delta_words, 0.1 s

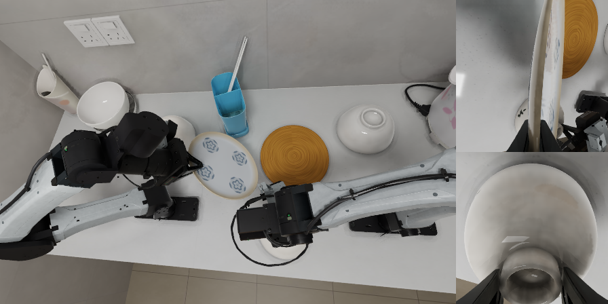R 40 640 66, -1 100 1, 94 0 35, 45. L -163 521 201, 53 82 20, 78 -57 27, 7. Camera 727, -15 90 40, 99 16 0

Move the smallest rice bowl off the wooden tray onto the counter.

R right 2 up 1 near 1 tipaway 0 open 42 L tipaway 0 close 7
